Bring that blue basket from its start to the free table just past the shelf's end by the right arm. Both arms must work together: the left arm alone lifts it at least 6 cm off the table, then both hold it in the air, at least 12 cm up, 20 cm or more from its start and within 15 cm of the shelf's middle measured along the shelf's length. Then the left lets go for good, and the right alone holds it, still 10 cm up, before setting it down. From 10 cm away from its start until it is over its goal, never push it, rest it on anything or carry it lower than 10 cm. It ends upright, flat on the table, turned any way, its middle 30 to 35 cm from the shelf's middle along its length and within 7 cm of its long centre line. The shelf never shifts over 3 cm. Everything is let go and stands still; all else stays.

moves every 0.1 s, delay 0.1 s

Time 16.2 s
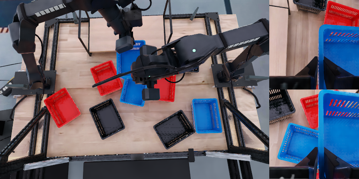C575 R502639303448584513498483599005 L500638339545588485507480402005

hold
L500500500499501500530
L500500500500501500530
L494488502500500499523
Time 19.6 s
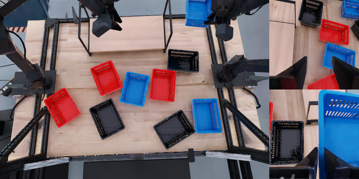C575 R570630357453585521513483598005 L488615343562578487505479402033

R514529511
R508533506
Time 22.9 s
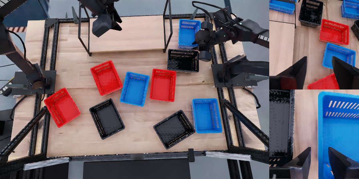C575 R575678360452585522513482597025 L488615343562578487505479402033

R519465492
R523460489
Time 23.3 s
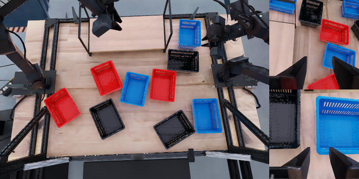C575 R584663356452585521513483598025 L488615343562578487505479402033

R511480495
R503493498
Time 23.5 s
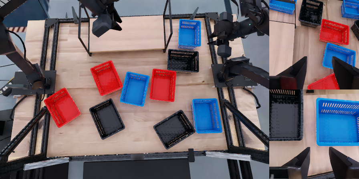C575 R587658355452585521512483598025 L488615343562578487505479402033

hold
hold
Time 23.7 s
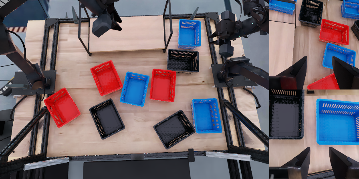C575 R586658355452585521512483598025 L488615343562578487505479402033

hold
hold
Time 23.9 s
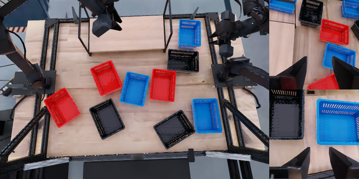C575 R586658355452585521513483598025 L488615343562578487505479402033

hold
hold
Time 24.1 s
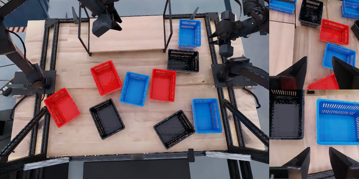C575 R586658355452585521513483598025 L488615343562578487505479402033

hold
hold
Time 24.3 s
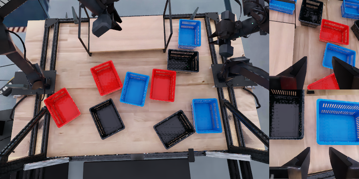C575 R586658355452585521513483598025 L488615343562578487505479402033

hold
hold
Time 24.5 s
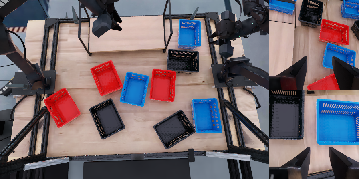C575 R586658355452585521513483598025 L488615343562578487505479402033

hold
hold
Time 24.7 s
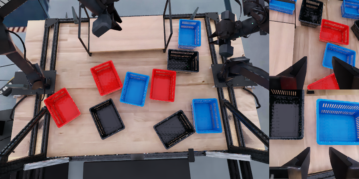C575 R586658355452585521513483598025 L488615343562578487505479402033

hold
hold
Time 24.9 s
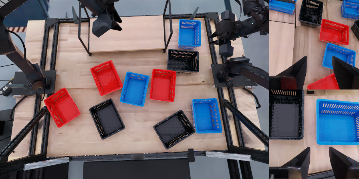C575 R586658355452585521513483598025 L488615343562578487505479402033

done
